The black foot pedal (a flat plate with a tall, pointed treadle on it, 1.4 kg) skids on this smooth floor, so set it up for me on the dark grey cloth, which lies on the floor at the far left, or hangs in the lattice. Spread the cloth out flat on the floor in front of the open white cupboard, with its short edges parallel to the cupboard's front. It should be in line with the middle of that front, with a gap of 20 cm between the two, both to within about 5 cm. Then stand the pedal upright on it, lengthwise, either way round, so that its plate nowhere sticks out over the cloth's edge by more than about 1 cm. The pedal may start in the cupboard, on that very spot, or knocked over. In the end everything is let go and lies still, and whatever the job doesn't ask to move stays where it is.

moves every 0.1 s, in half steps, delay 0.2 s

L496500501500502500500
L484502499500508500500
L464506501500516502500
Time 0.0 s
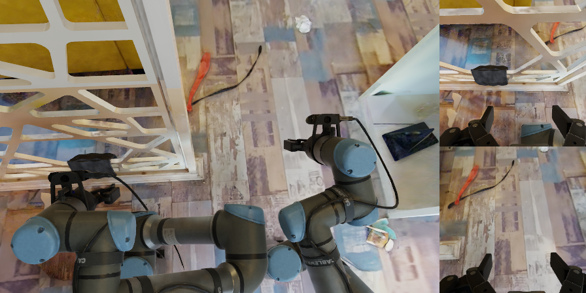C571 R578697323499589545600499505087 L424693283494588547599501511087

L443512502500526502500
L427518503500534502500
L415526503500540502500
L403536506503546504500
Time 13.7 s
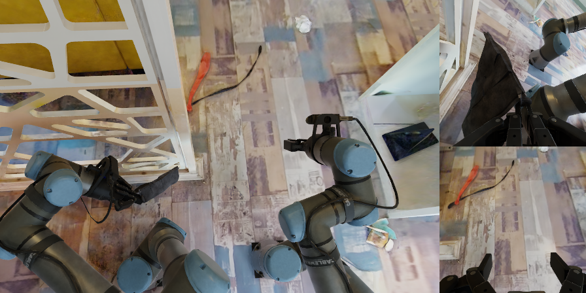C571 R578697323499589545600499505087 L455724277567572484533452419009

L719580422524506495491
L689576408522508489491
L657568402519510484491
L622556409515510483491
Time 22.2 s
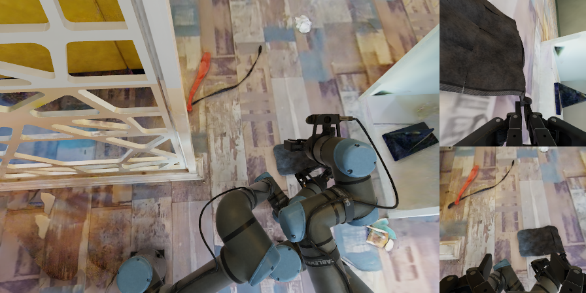C571 R578697323499589545600499505087 L639786323565546561544412520009

L508502500493496493491
L506502501493496493491
L506502501495498495491
L506502499495498495491
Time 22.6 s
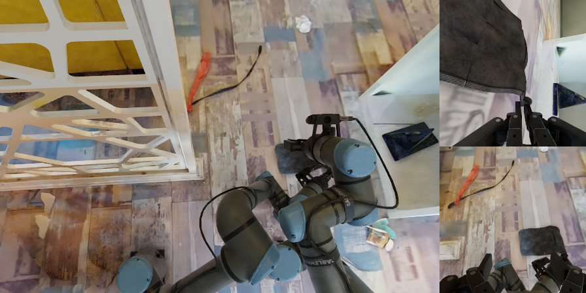C571 R578697323499589545600499505087 L641786322566547559539412526009

L506502501495498497491
L504502501495498495491
L506502499495500497491
L506500499495500495491
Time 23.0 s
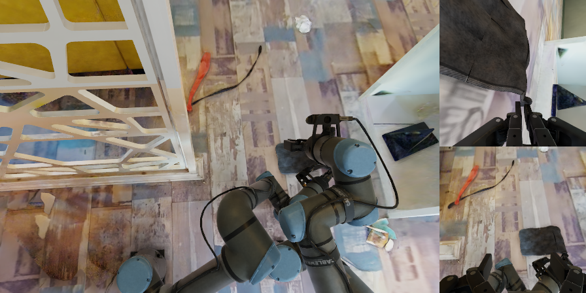C571 R578697323499589545600499505087 L642787322566547559536412529009

L506500501495498497491
L506500501495498495491
L506502501495498495491
L506504499493498495491
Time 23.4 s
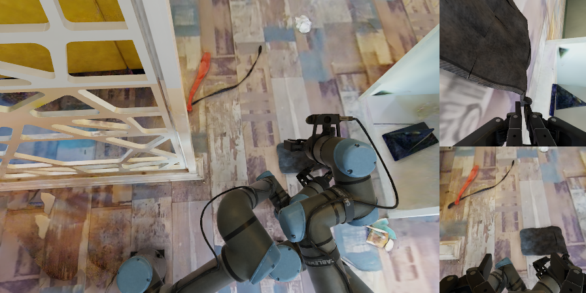C571 R578697323499589545600499505087 L643787322567546558534411532009

L506502501495498495491
L504502501495498497491
hold
hold
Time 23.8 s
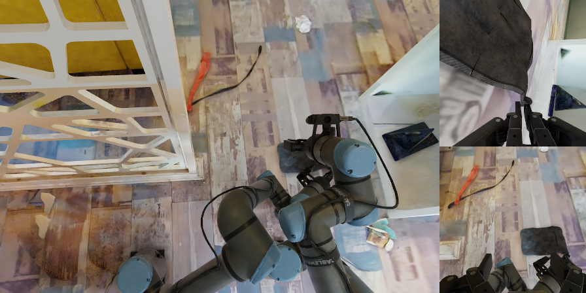C571 R578697323499589545600499505087 L644787322568547557531412536009

hold
hold
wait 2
L500500502500500500516
L500500500500500500516
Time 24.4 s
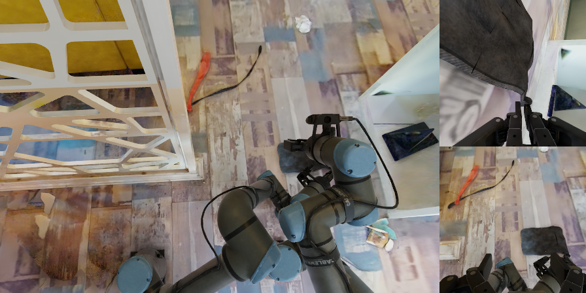C571 R578697323499589545600499505087 L644787322568547557530412537009

L500500500500500500516
L500500500500500500508
hold
hold
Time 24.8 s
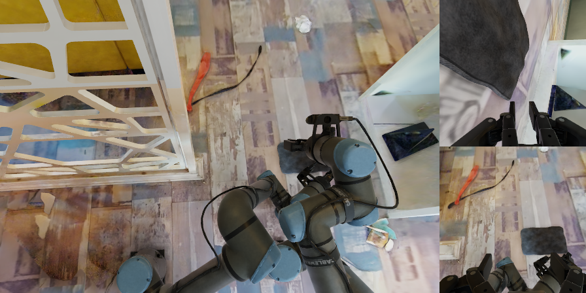C571 R578697323499589545600499505087 L644787322568547557530412537024

hold
hold
hold
hold
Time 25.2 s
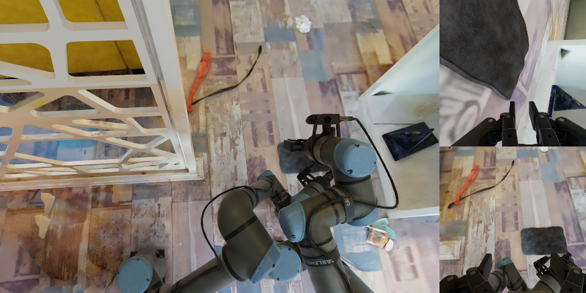C571 R578697323499589545600499505087 L644787322568547557530412537024

hold
L492488489
L485476479
L468448472500500500510
L457430472500500500510
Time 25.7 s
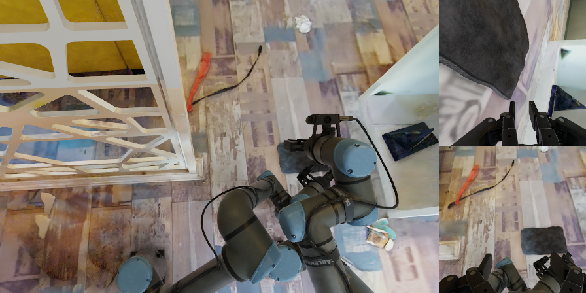C571 R578697323499589545600499505087 L643786321568547557530412537024

L468446482500500500510
L487476495
hold
hold
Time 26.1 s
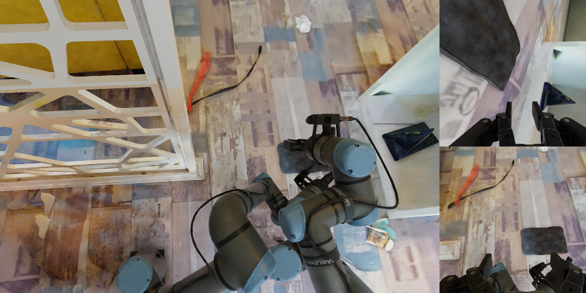C571 R578697323499589545600499505087 L637777317568547557530412537034

hold
L492494500
L465474499501498504500
L426446497500494508500
L384420491499490513500
L349410482497490515500
L321410465497488517500
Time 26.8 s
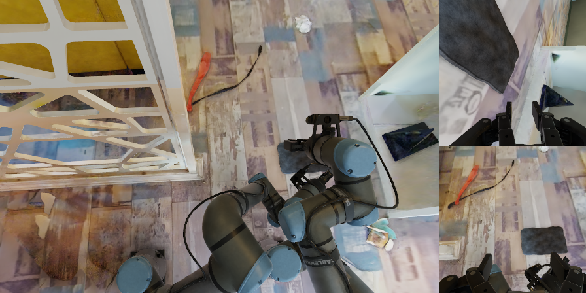C571 R578697323499589545600499505087 L629771316565549558533413538034

L300420451498488519500
L293436437498488519500
L293456428495490517500
L308476421495490515500
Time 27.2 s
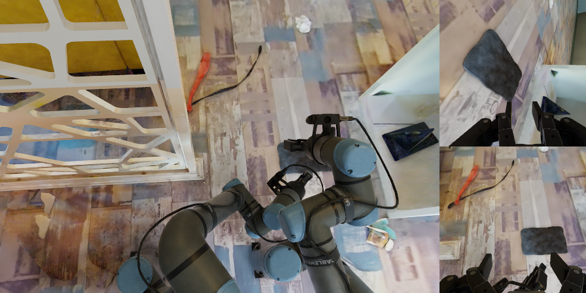C571 R578697323499589545600499505087 L596756310555557561539418542034

L334494426497490515500
L373502440499492513500
L421506461499496506500
L466502483
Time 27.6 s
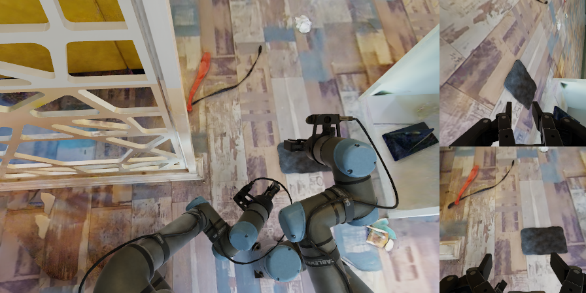C571 R578697323499589545600499505087 L563753296545564563544423547034

L493500495
hold
hold
hold
